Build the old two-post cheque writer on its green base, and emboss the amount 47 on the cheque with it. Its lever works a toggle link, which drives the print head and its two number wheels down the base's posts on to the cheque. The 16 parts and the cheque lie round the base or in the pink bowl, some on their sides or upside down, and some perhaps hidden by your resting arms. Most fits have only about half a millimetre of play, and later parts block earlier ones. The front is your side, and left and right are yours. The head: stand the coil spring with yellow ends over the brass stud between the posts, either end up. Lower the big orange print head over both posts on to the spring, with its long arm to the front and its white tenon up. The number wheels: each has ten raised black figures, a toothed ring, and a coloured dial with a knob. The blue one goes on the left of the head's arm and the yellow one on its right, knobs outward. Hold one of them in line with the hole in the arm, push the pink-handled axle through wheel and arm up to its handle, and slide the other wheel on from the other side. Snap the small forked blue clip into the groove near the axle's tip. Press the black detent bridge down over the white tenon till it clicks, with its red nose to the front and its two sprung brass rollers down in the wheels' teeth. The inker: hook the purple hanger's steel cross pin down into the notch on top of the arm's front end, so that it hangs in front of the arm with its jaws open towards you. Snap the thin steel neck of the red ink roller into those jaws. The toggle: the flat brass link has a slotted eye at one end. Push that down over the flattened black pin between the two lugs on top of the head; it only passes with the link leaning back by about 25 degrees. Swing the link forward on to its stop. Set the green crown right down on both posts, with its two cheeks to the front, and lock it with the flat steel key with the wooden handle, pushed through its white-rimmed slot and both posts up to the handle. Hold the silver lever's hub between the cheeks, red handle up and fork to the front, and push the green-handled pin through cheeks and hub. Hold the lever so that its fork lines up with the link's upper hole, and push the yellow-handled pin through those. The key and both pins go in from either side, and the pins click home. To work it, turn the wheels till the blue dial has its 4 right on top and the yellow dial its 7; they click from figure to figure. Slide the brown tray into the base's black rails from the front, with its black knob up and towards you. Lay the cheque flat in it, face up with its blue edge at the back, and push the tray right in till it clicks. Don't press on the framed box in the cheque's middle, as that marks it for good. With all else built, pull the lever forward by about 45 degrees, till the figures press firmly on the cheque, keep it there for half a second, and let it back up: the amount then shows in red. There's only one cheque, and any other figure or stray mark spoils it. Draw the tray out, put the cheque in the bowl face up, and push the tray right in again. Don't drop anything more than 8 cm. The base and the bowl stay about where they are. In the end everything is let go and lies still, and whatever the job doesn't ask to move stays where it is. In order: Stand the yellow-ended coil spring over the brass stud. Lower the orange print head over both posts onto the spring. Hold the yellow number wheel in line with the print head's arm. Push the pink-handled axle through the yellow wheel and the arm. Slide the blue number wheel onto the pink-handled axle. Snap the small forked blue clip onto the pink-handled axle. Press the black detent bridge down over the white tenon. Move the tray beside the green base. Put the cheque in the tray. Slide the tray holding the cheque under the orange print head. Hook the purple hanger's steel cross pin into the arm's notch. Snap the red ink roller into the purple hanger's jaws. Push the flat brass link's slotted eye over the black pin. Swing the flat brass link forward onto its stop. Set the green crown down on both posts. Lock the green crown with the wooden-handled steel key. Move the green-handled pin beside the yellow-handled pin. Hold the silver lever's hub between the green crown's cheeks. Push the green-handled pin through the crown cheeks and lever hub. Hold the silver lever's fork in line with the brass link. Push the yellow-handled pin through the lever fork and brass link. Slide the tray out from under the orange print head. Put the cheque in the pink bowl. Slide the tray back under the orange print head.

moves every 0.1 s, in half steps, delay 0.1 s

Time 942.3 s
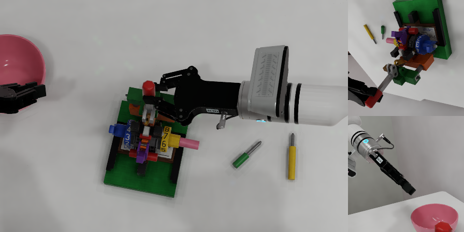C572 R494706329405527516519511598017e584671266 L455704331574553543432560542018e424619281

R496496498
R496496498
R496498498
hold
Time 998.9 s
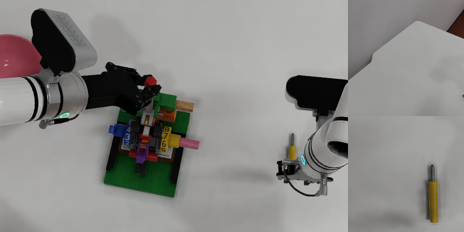C572 R557742304499600500600501491029e603639283 L498707334569564534556482419018e409634267

L495498491516498498490
L495498491516498498490
L495498491516500498490
L497500494508500497490
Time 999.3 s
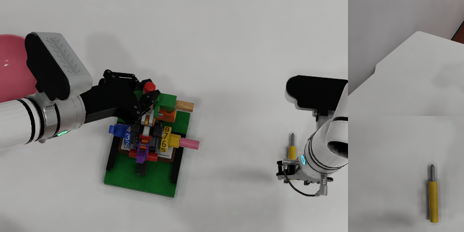C572 R557742304499600500600501491029e603639283 L498707332570558541556490418018e406637262

hold
hold
hold
hold
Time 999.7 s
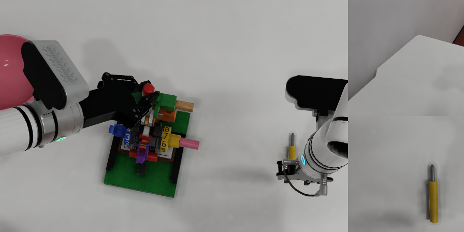C572 R557742304499600500600501491029e603639283 L498707331571556543556492418018e405639259

R499504494510500497493
R499508488520500496493
R497508486520498498495
R501508490520498498500
R501508490520498496500
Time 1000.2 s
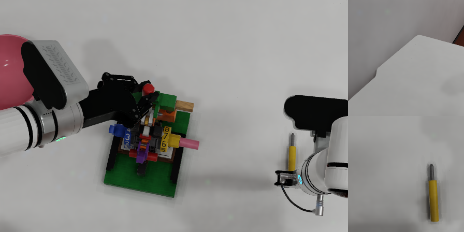C572 R557743302501599513600500491023e604642281 L498707331571556543556492418018e405639259

R499508486520498496500
R497506490514500499500
R499504494
hold
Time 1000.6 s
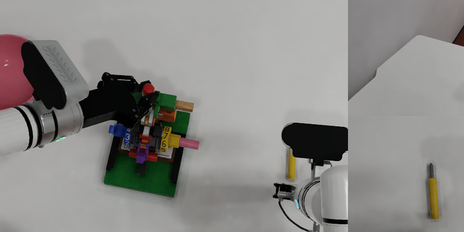C572 R557744300503597525600499491023e604647277 L498707331571556543556492418018e405639259

hold
hold
R504510524
R506520545
R503514536
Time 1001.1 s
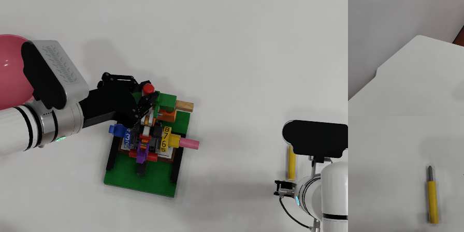C572 R558746303503597525600499491023e604647277 L498707331571556543556492418018e405639259

R500514526500500500500
R498518526
R499516528
R498510516
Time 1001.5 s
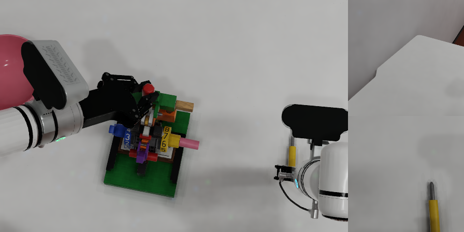C572 R559750309504597525600498491023e603647279 L498707331571556543556492418018e405639259

R497512510
R497514508
R497514506
R500514504
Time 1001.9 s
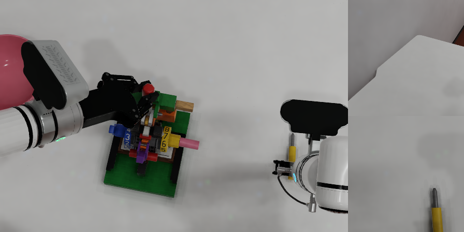C572 R558752311503597525600499491023e602648279 L498707331571556543556492418018e405639259

R500510502
R500510502
R500512504
R500510502
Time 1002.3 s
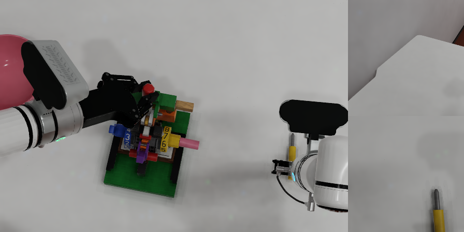C572 R558755312503597525600499491023e601649279 L498707331571556543556492418018e405639259

R500504502500498498477
R500500502500498498477
R498500502500500500488
R500500502500500500490
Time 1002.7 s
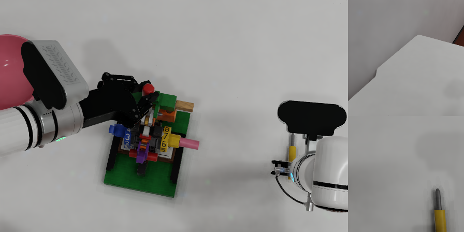C572 R558756312504597525600498491011e600650279 L498707331571556543556492418018e405639259

R500500502500500500490
R500498502500500500490
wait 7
R498476500
R498452500
R471442509500484500490
R449444513498472498490
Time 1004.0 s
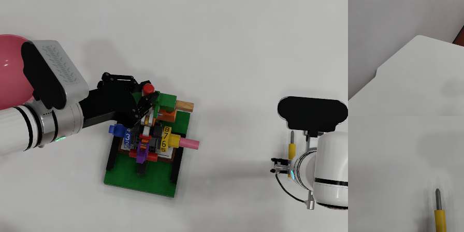C572 R557749312503597524600498494011e601647281 L498707331571556543556492418018e405639259

R438454516496466500490
R447466513496464500490
R463476511496466500490
R469482509498464500490e484464523
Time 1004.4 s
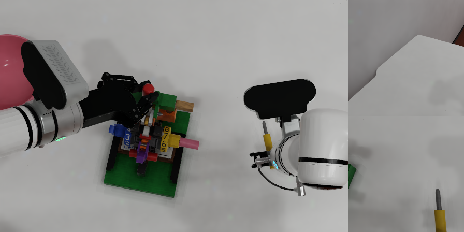C572 R546741314498598521598498520011e596640287 L498707331571556543556492418018e405639259

R479486508498466500490e488466519
R481488508498464500490
R483490508498466500490
R484490504498466500490
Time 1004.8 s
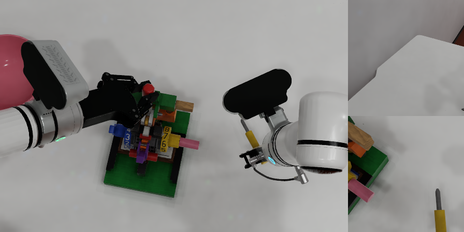C572 R541738315493598518589498546011e594634291 L498707331571556543556492418018e405639259

R483488506498466502490
R483490506498466502490
R485490507500466502490
R484490504500466502490
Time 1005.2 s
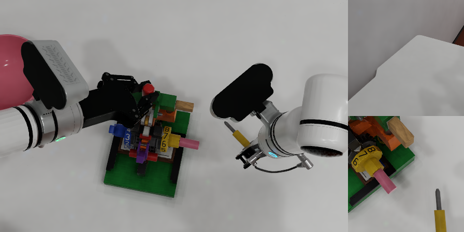C572 R537736315487598514573500569011e593630292 L498707331571556543556492418018e405639259

R485490505500466502490
R481490506502466504490
R477486508502466504490
R473482507500466504490e483480510
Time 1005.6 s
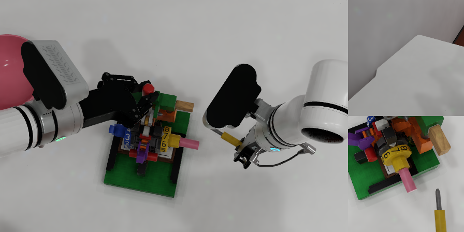C572 R533734316482598510551500586011e592628293 L498707331571556543556492418018e405639259

R457474510502466504490e472480515
R449470513504468504490
R463480507502482502490
R470488503500490500490
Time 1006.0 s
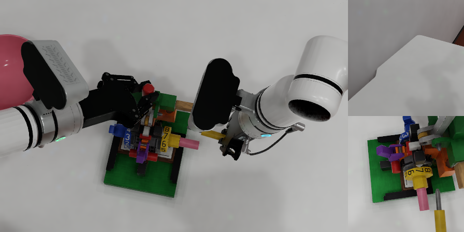C572 R525729318478597507529500596011e588624295 L498707331571556543556492418018e405639259

R467488505500488500490
R461486504500488504490
R472490503500490502490
R480494502
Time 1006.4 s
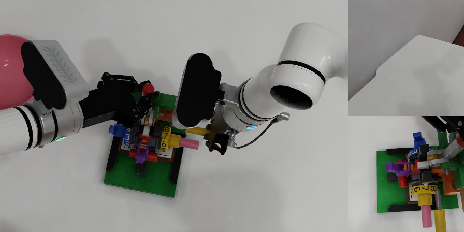C572 R519726319476597505521500598011e584624296 L498707331571556543556492418018e405639259

R482496500
R484500500
R484502502
R484502500
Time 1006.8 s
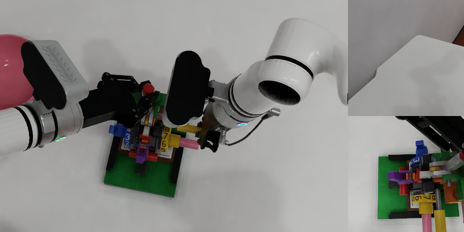C572 R516725320476597505519499598011e581624297 L498707331571556543556492418018e405639259

R484502500
R486500501
R492500499
hold
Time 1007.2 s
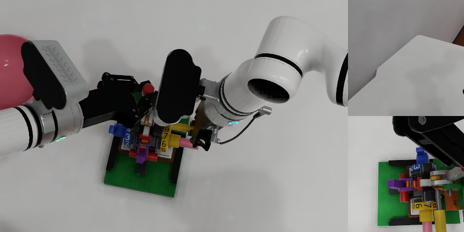C572 R513725320476597505519499598011e579625298 L498707331571556543556492418018e405639259

hold
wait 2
R502502500498500496490
R498502500
R492500499
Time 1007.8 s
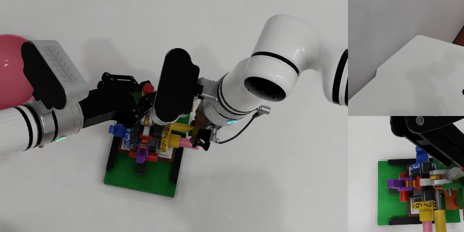C572 R513725320477597505520500598011e577625298 L498707331571556543556492418018e405639259

R492500501
R492500503
R490500501
R488500499
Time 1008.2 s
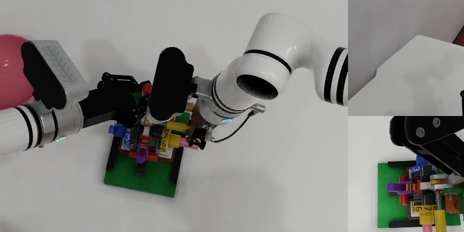C572 R512726321478597504519500598011e575625298 L498707331571556543556492418018e405639259

R488500501
R488500503
R490498503
R494498501
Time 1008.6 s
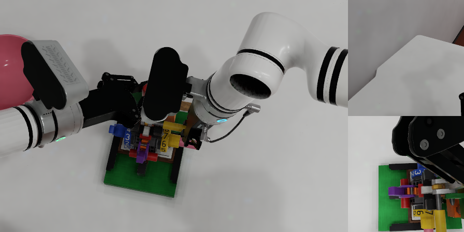C572 R510726321478598504519500598011e574625298 L498707331571556543556492418018e405639259

R490498501
R486498503
R482498504
R478498504
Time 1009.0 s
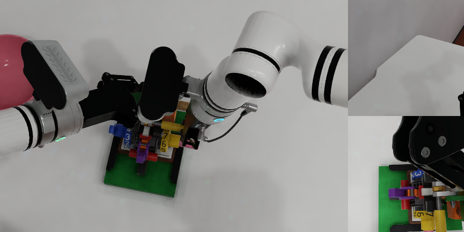C572 R509726321479598504519500598011e572625299 L498707331571556543556492418018e405639259

R478498504
R480496504
R484496504
R488496503
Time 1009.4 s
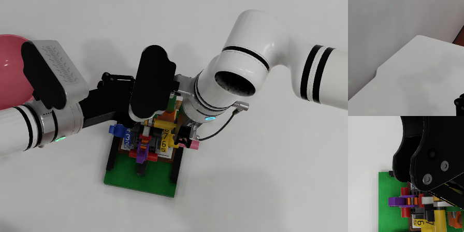C572 R507726321479598504519500598011e570626299 L498707331571556543556492418018e405639259

R492498501
R496498502
R496498502
R496498502
R496498502
R496498502
R496498502
R496498502
R496498502
R496498502
hold
R498500500
R500502498
R500502498500500500514
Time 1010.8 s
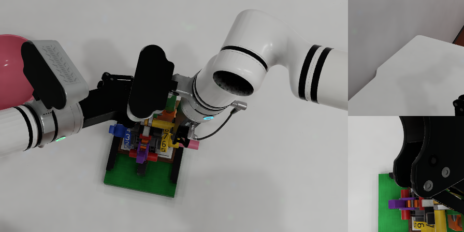C572 R506726322478597504519500598011e569626299 L498707331571556543556492418018e405639259

R502500498500500498513
R502500498500500498511
R506504499
R508504499
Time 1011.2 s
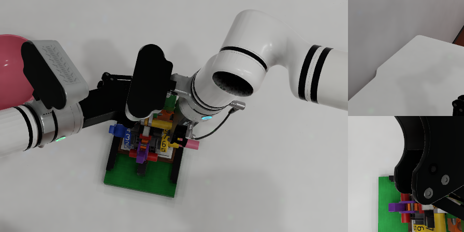C572 R505725322477597505519500598023e569626299 L498707331571556543556492418018e405639259

R508504497
R506504497
R508504497
R508504497
R508504499
R508504499
R508504499
R508504497
R506504497
R508504497
R508504497
R508504497
R508504499
R508504499
R506504499
R506504499
R506504499
R506502499
R506502499
R504502498
R504502498
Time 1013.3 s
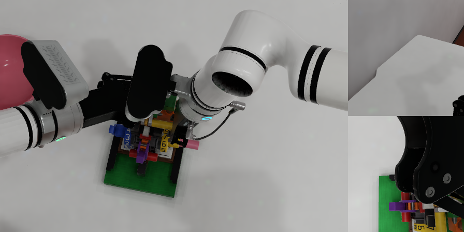C572 R505725322478597504519500598023e570625299 L498707331571556543556492418018e405639259

R504502500
R504502500
R504502500
R504502498
R504502498
R504502498
R510480499
R514456497
R531450507504496504500
R549458513505492509500
R568480521511490513500
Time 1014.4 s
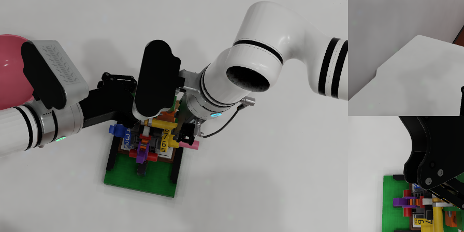C572 R508718321475597505515499599023e576621298 L498707331571556543556492418018e405639259

R572492525516484522500
R564500522518484522500
R553502517518486522500
R535502509520484522500
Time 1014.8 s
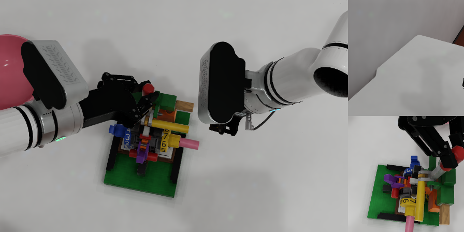C572 R519715325460591512502488599023e596622291 L498707331571556543556492418018e405639259

R533504509520486522500
R529502507520486522500
R530504505520488522500
R530506503520488522500
